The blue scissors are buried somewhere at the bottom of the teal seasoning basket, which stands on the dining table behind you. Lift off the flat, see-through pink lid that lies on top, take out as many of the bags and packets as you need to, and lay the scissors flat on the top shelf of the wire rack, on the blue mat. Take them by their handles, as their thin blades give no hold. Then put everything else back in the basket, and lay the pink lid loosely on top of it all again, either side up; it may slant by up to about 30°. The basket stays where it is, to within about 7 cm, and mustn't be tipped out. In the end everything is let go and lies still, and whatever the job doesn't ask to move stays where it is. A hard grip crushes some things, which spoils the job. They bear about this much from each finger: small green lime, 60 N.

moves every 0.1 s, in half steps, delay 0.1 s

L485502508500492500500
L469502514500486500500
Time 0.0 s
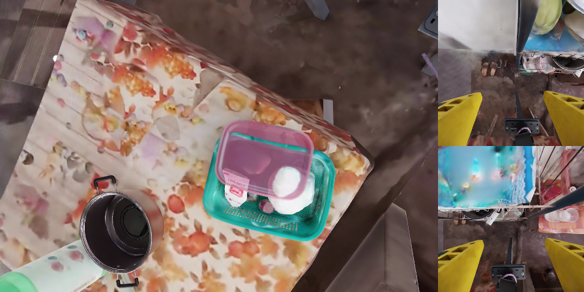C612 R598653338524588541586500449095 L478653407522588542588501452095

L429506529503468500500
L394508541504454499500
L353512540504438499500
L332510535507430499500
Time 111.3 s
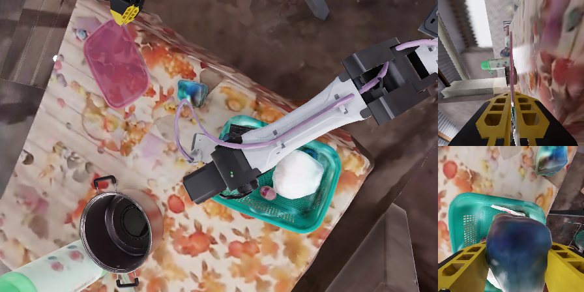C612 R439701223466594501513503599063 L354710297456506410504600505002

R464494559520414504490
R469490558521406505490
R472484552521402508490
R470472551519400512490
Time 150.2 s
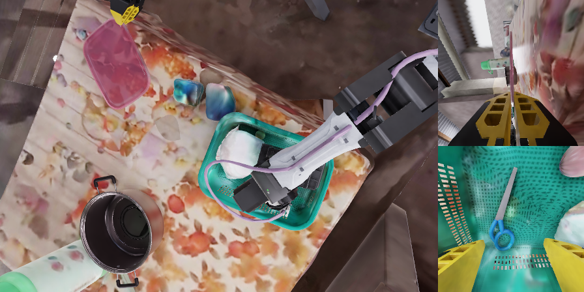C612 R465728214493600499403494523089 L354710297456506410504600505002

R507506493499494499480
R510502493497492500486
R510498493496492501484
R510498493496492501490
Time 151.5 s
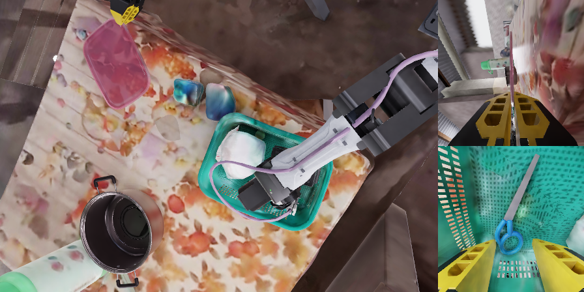C612 R469731215498600499402498518056 L354710297456506410504600505002

R496484496
R495488497
R497494500
hold
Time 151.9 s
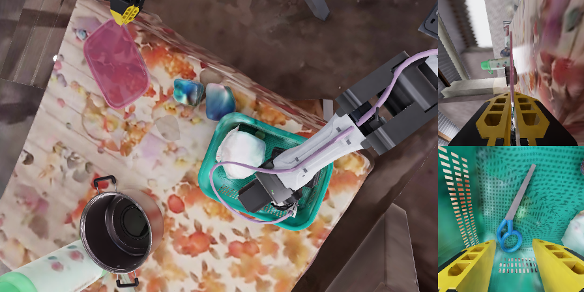C612 R468729214496600498402496518056 L354710297456506410504600505002

hold
R499500501500498500500
R499502499499496501500
R500504497499490501500
R502508496497486500500
R504514496497484500500
R506518495497484500500
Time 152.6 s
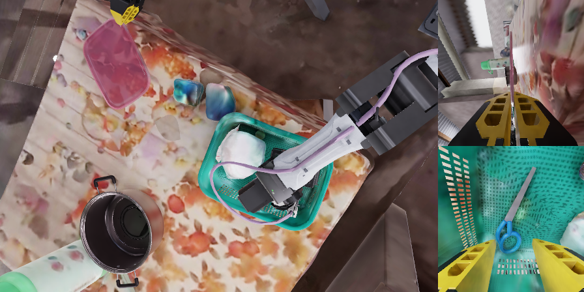C612 R468730213495600497401495515056 L354710297456506410504600505002

R506520495497488500500
R503518495497490500500
R502516493499494499500
R503514495
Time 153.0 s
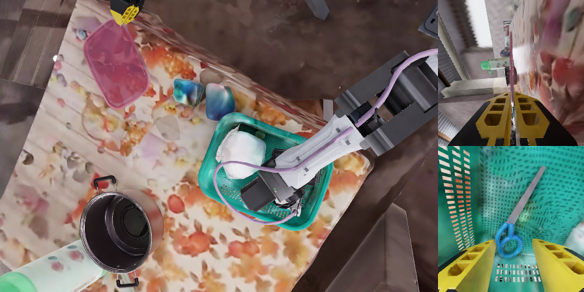C612 R468731213494600496401495510056 L354710297456506410504600505002

R504514496
R504514496
R506514497
R506514497
R506514497
R504514499
R504514499
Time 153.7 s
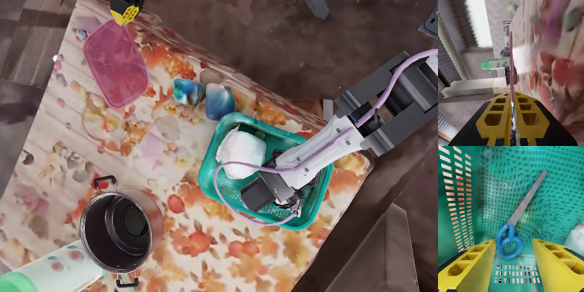C612 R468731213494600495401494509056 L354710297456506410504600505002

R506514500
R506512500
R506512500
R506512500
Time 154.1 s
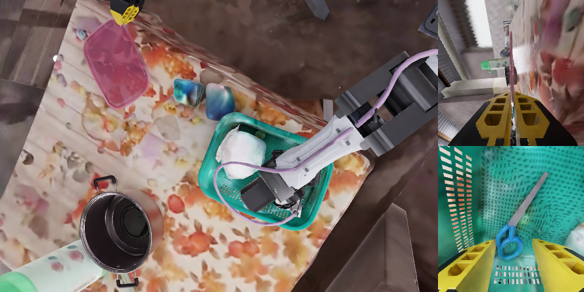C612 R468732212494600495401494508056 L354710297456506410504600505002

R504510502
R504504502
R504500502
R504500502
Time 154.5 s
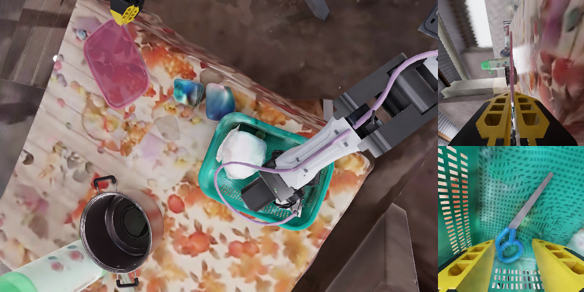C612 R468733212494600495401495508056 L354710297456506410504600505002

R504500502
hold
R504500502
R504500502
R504500502
R504500502
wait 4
R504500502499500499494
R503500503499498499494
R501500501500500500488
R499500501500500500488
R497500503500500500488
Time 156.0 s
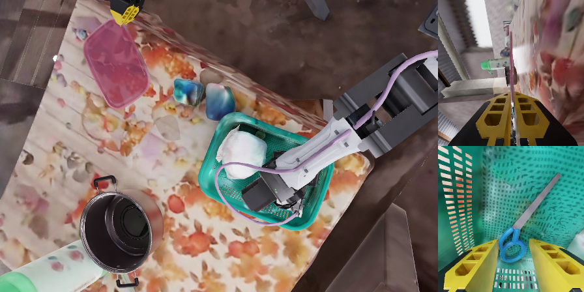C612 R469733212495600495400496508044 L354710297456506410504600505002

R496500501500500503488
R496500501500500503488
R496500501500500503494
R496500501500500503494
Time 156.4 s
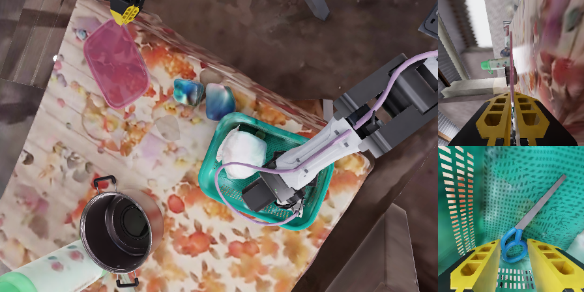C612 R469733212496600495400496508039 L354710297456506410504600505002

R496496501500500503494
R493492501500500503504
R493482501
R490472501
R487450501
R484430501
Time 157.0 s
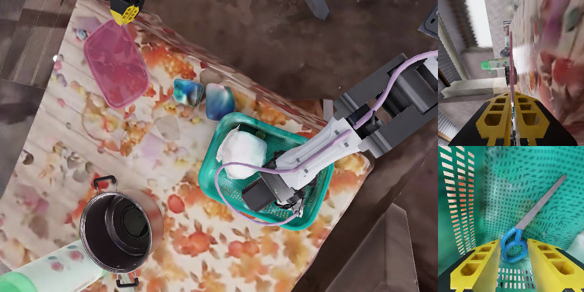C612 R469733212496600495400497508040 L354710297456506410504600505002

R480406502498504504500
R480390505497504505500
R481374512497506505500
R483362518495508507500
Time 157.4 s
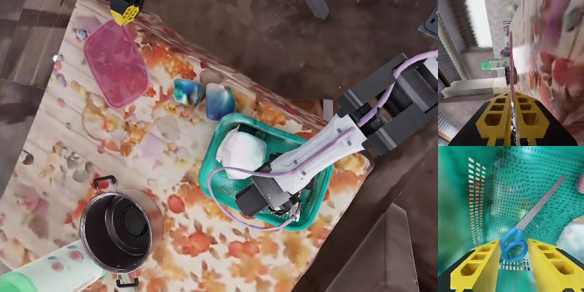C612 R469725212499600497400499507040 L354710297456506410504600505002

R484360527495510507500
R488364538494512505500
R492388536494512505500
R495410531496510504500
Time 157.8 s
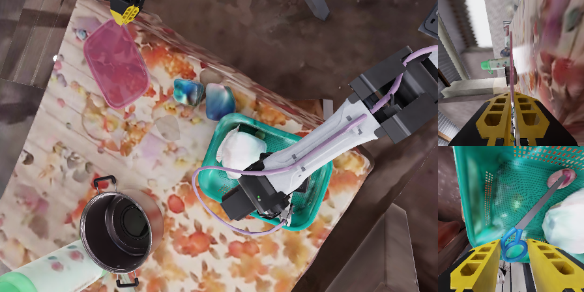C612 R468710215499600497400499510040 L354710297456506410504600505002

R496434520497508505500
R491446508494506508500
R487454506494506511500
R484456503494506511500
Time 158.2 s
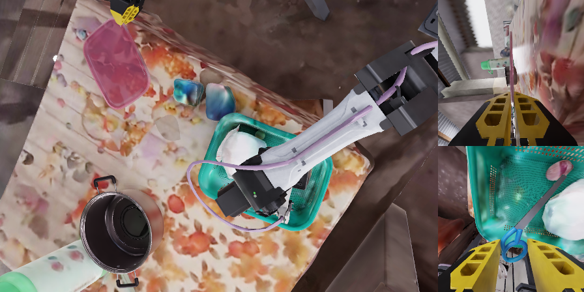C612 R469706217502600498401502511040 L354710297456506410504600505002

R483454502492506512500
R483454502492506512500
R483458502492506512500
R484468501495504510500
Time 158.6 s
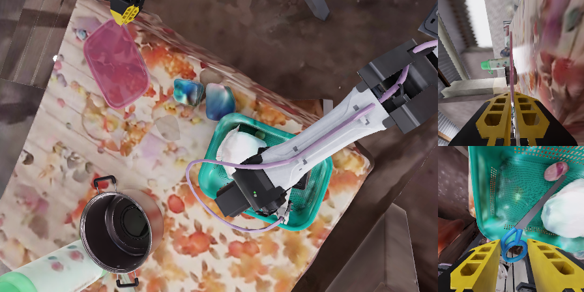C612 R469703217500600497401500512040 L354710297456506410504600505002

R490486501497502505500
R496502501
R500510503
R500510503
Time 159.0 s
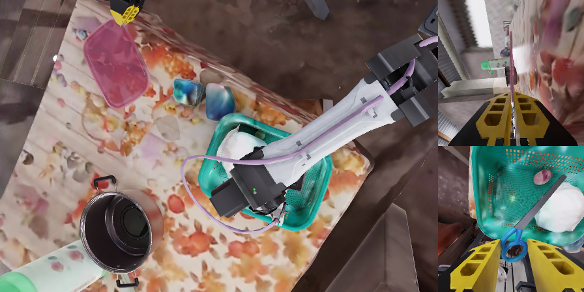C612 R467699217496600494401497514040 L354710297456506410504600505002

R501510501
R501510501
R501508501
R500506503
R500506500
R499504501
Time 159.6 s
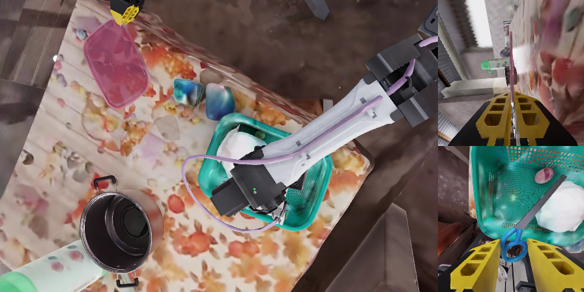C612 R468700218497600495401498514040 L354710297456506410504600505002

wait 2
R495492512500506503500
R493482528498512504500
R489460566497528511500
R488432597493542517500
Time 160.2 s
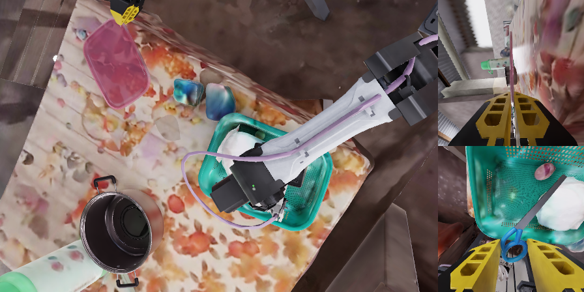C612 R467700222497600495402498519040 L354710297456506410504600505002

R493406633489558526500
R497396653487570533500
R515410667487578533500
R522424668487582533500
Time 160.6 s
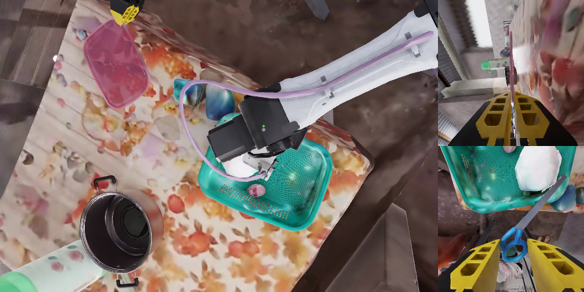C612 R468688243484599494412489546040 L354710297456506410504600505002

R532450667487584528500
R536466666487586522500
R545480661488588516500
R552488657486590515500
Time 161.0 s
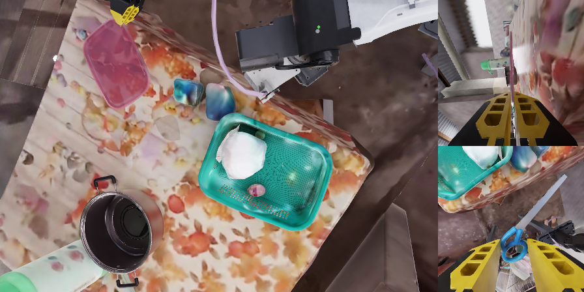C612 R476679273470595499444483581040 L354710297456506410504600505002

R564494647487588512500
R572494637487588512500
R574484627489586515500
R574478624491586516500
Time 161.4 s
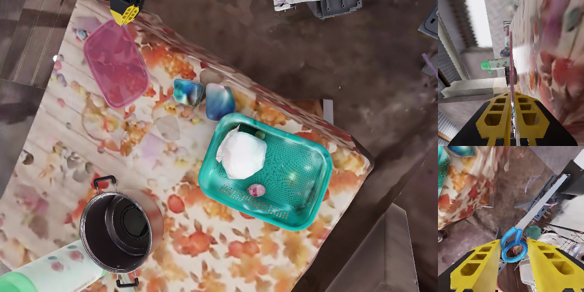C612 R489678302467594513498486599040 L354710297456506410504600505002

R577464622492586518500
R578454620495584518500
R587444612498584518500
R592430608503582521500
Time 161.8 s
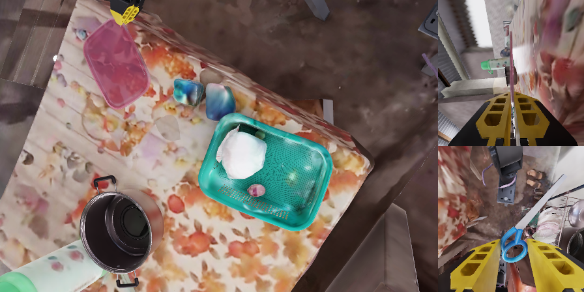C612 R502674322470592526542488590040 L354710297456506410504600505002

R605422596507582523500
R618420587509582522500
R628424571510580520500
R630426561510580520500
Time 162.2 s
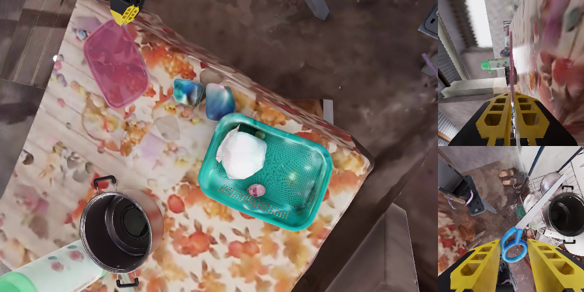C612 R522664339479588542580491559039 L354710297456506410504600505002

R623430559510572518500
R618430566511566515500
R611440585508554512500
R611452602507546510500
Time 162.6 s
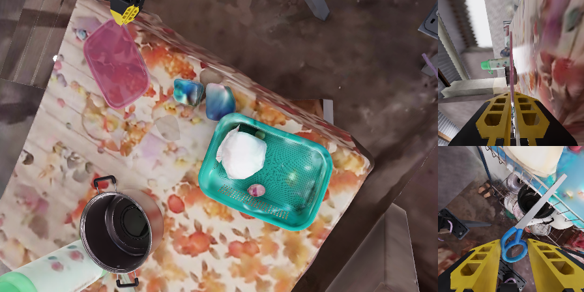C612 R546653350495585553598494519039 L354710297456506410504600505002

R616464606507540507500
R622468603508534506500
R632474591508530503500
R641476583510528502500
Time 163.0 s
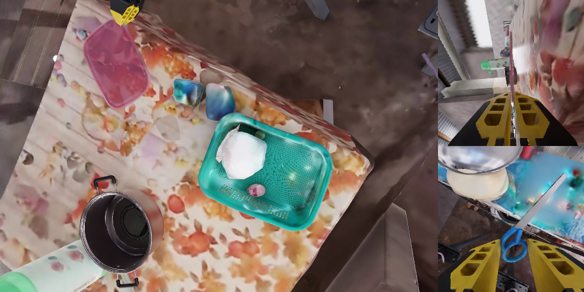C612 R571648367509584553599498487039 L354710297456506410504600505002

R631484565508524500500
R619490552508518500500
R582492537508510500500
R558492529508504500500
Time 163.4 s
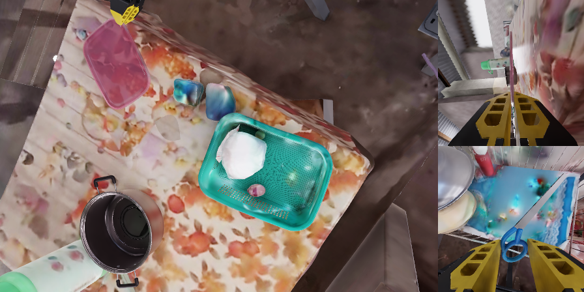C612 R593648374517584552595499470039 L354710297456506410504600505002

R524490524507498499500
R509488522507494499500
R499490520507494499500
R498492518507494499500
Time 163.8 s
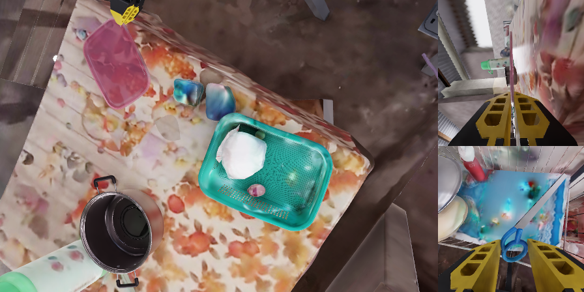C612 R596648375518583552595499469039 L354710297456506410504600505002

R499492517506494497500
R500492518506494497500
R502492517506496497500
R501492516504496499500
R501494513
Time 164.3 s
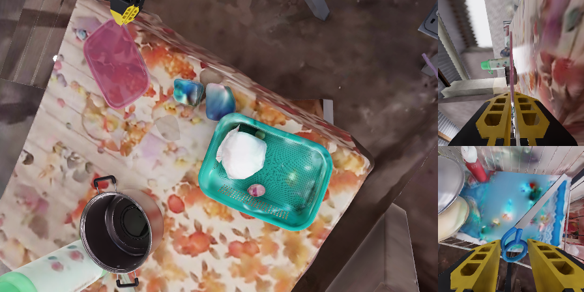C612 R596647376517583553595499470039 L354710297456506410504600505002

R500496508
hold
hold
hold
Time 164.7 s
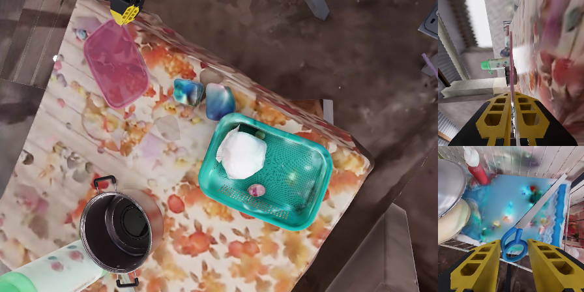C612 R596647377517582554596499471039 L354710297456506410504600505002

R504506507500502500508
R508510515499502501500
R514526533494502503500
R520540549491502502500
R523560562487502504500
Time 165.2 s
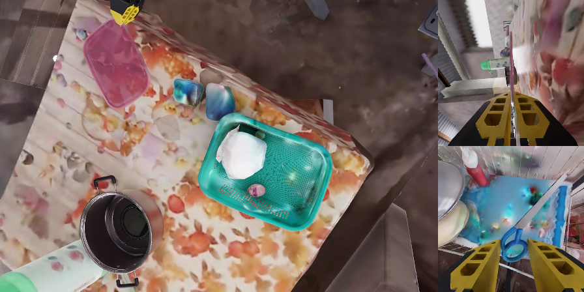C612 R598648381517582554596499471040 L354710297456506410504600505002

R523572568486502505500
R521576565486502502500
R518576556486502502500
R513572542487504501500
